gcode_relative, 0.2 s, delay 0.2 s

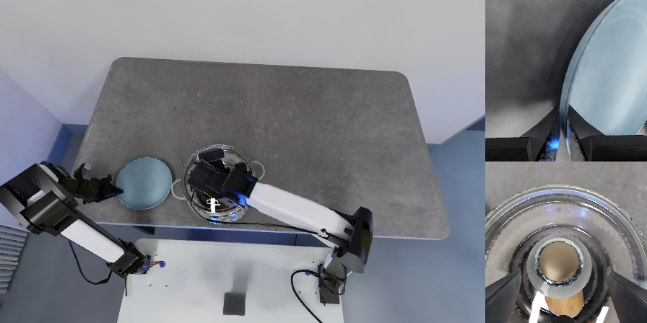R 248 55 203, 56 16 -81, 29 -96 1, 71. L 231 421 24, 20 -57 -79, 32 -73 61, 5. Camera -30 -11 902, 42 0 -91, 4 -100 2

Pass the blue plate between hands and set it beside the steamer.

T1 G91 G1 X2.8 Y0.6 Z-5.3 A-0.1 B0.2 C0.1 S58.5
T2 G91 G1 X-2.4 Y1.0 Z0.4 A0.6 B0.7 C-0.1 S0.0
